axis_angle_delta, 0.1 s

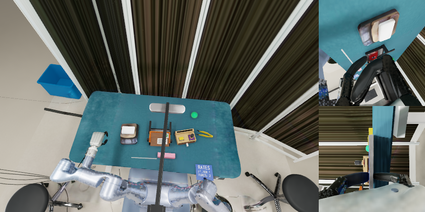R 156 -344 4, 100 -5 0, 0 0 -100, 5, tips -7 97 109, -23 107 139, -25 78 85, -39 80 71, -56 81 63. L 342 413 181, 34 -61 -71, 90 1 43, 19, tips 29 95 117, 54 116 139, 40 78 77, 54 79 64, 69 81 54. Camera -84 1 1346, 54 3 -84, 8 -100 2

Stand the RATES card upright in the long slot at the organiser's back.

right position: 0.0 -0.1 0.8; rotation: -0.37 0.15 -0.92 0.2; gripper: 0.0
left position: 0.0 -1.1 0.9; rotation: -0.80 0.59 0.05 2.4; gripper: 2.4; thumb: 0.0 0.0 -0.1; index: 0.0 0.0 0.0
